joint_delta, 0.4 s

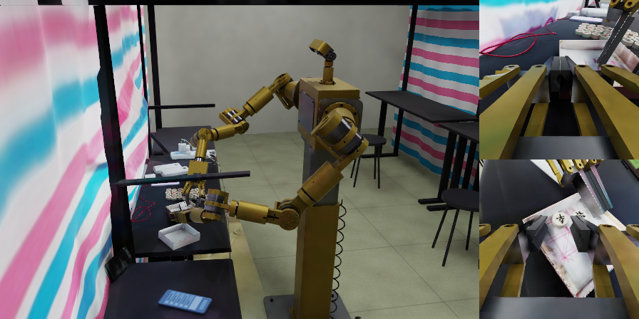R joints -38 89 60 -39 59 56 -60, 553 116 29, 19 71 -68, 98 -18 9, 34. L joints 49 81 -85 -57 -66 57 63, 628 147 25, 41 -83 -38, -89 -45 1, 1. Camera 517 1775 860, -10 -93 -34, -99 11 0

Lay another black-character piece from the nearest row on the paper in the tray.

R514446427274405624842502 L500500500500500500500499
